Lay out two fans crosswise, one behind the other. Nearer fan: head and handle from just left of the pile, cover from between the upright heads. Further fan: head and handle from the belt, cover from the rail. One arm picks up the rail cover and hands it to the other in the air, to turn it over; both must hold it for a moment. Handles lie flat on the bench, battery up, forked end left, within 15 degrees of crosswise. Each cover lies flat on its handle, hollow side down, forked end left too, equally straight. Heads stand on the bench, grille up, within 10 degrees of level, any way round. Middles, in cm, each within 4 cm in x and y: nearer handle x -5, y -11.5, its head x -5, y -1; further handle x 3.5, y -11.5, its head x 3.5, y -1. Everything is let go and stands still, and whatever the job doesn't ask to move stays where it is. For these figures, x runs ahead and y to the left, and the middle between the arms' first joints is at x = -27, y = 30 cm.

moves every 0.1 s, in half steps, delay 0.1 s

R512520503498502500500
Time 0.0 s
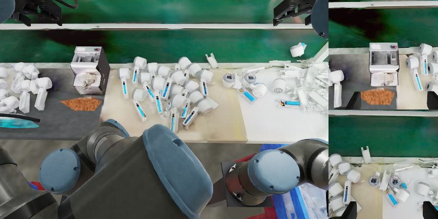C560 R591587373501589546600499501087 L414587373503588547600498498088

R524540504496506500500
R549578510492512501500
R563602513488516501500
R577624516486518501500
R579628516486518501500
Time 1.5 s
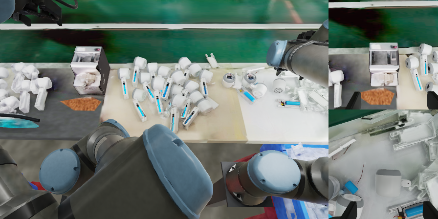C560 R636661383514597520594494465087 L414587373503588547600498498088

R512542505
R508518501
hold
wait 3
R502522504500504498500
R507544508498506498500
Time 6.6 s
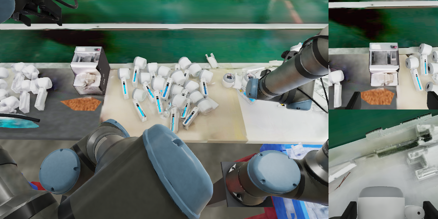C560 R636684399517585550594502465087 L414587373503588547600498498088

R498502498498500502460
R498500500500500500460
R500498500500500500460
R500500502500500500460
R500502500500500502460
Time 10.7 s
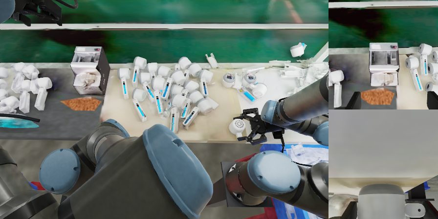C560 R572682331413550501499500400087 L414587373503588547600498498088

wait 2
R518490501
R538478499
R561470507502500494500
R567470511501500490500
R589476533500502472500
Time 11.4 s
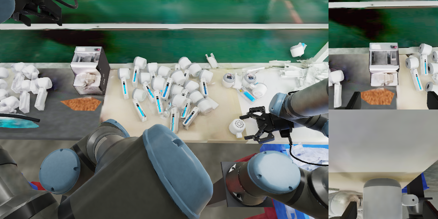C560 R578679331413550500499500400087 L414587373503588547600498498088

R606480550499502458500
R620486567498502444469
R618490571497502442470
R616492573497502440471
R616492573499502440487
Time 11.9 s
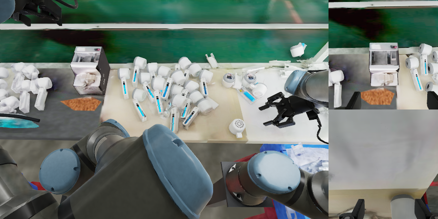C560 R605675343438579500498499400063 L414587373503588547600498498088

R616490573499502440500
R616490573499502440500
R614492571499502442500
R612496569500502444500
R586506553499502456500
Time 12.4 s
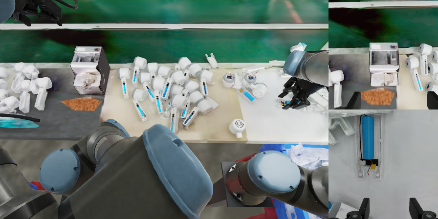C560 R629673358477597500496499400057 L414587373503588547600498498088

R563516541499502468500
R528514520501502484500
R511506509502500494500
hold
hold
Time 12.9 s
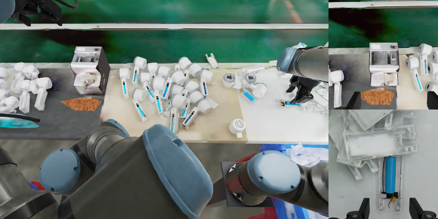C560 R642675366500600500494500400057 L414587373503588547600498498088

hold
hold
R500522498500504500500
R500542494
R500556494
R500550496498502500500
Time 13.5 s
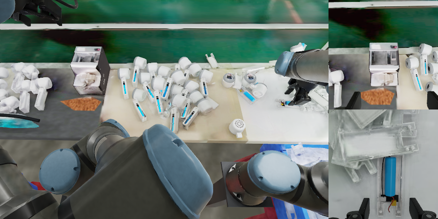C560 R642679366500600501493501400057 L414587373503588547600498498088

R500538500
R500530498
R500516500500500500460
R500508498500500500460
R500502500500500500460
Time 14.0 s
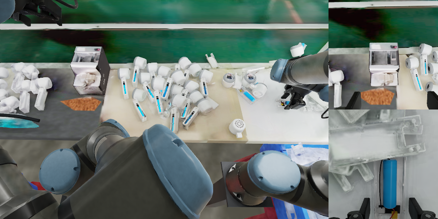C560 R642687366500600500492500400056 L414587373503588547600498498088

R500502500500500500460
R500502500500500500460
R500502500500500500460
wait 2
R488498497
R475494494
R471478494
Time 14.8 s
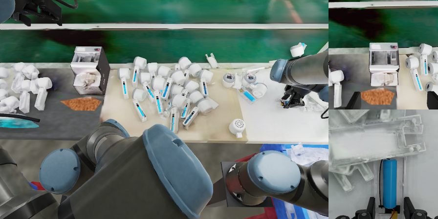C560 R642687366500600500492500400041 L414587373503588547600498498088

R478460498
R469442482
R455434467500498500490
R425454434500496500490
R403478413500494500490
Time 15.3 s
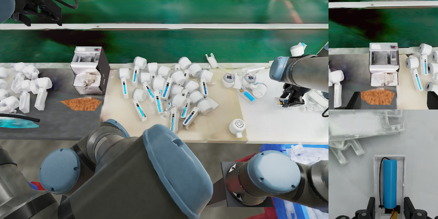C560 R633676360500600500493500400041 L414587373503588547600498498088

R386498399502492500490
R386500399502492500490
R396516408500494500490
R407530419500496500490
R444544450
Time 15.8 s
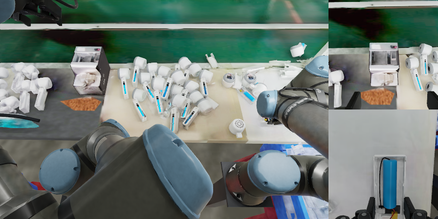C560 R608677338500600500498500400041 L414587373503588547600498498088

R472548474
R496540494
R496532498
R500516502
R500508500
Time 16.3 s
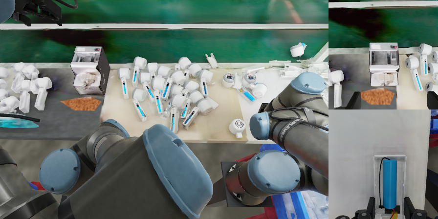C560 R603686334500600500499500400041 L414587373503588547600498498088

R500500500500498500514
R500500500500498500514
R500500500500498500514
R500500500500500500509
hold
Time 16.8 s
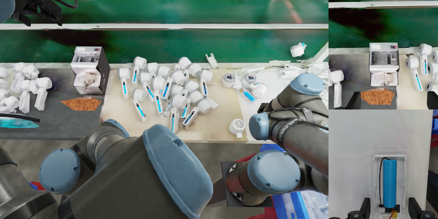C560 R603686333500600500499500400055 L414587373503588547600498498088

hold
R500478500
R500458502
R496428528500518500500
R494420549498534500500
R489422589498562500500
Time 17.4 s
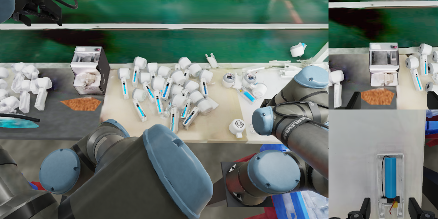C560 R602678336500600500493500400055 L414587373503588547600498498088

R487438609496576502500
R482458630494588502470
R482468632494590500470
R482480632494592498471
R484484632494592498488
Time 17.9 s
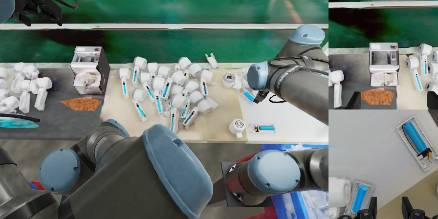C560 R599666362498600497435496424031 L414587373503588547600498498088

R484494632494590498500
R482500632492590499500
R482512632492592499500
R482518632492592497500
R485532622492584497500
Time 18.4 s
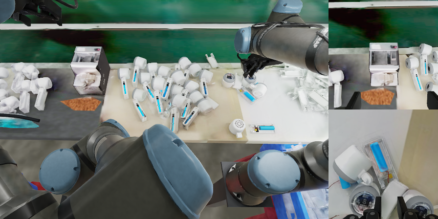C560 R595665393496600493401495487025 L414587373503588547600498498088

R485540610492578497500
R488548571494552498500
R491550543496532498500
R497532514498510498500
R499514508
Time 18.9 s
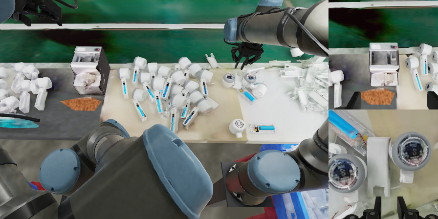C560 R592674411494599491405497532025 L414587373503588547600498498088

hold
hold
hold
R498520500
R496542500
R496550496
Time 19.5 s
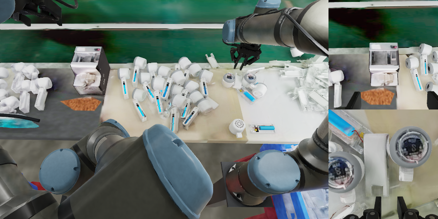C560 R592677412495599491406498533025 L414587373503588547600498498088

R498544496
R498532496
R498528496
R490516499500484502488
R484508501500466504488
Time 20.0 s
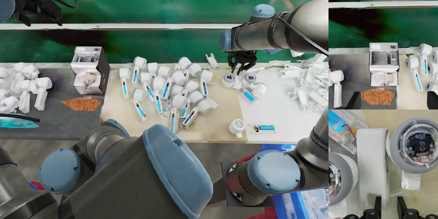C560 R591685411495599491405498532024 L414587373503588547600498498088

R486502503500470504476
R494500502500488502487
R498500500500500500488
hold
hold
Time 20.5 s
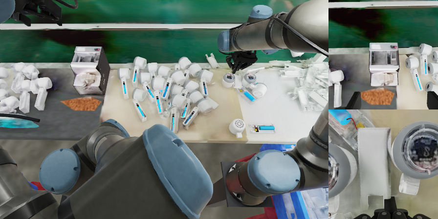C560 R589686411494599490402496519002 L414587373503588547600498498088

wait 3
R496492496500494498498
R491486493500486498498
R492464495500488498498
R496448496500494498498
R498432500
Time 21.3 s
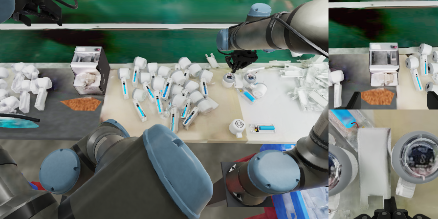C560 R588682410496599489401497513002 L414587373503588547600498498088

R498430500
R501434484502486502498
R503442466502472504498
R508456421504444506498
R512466393506424506498
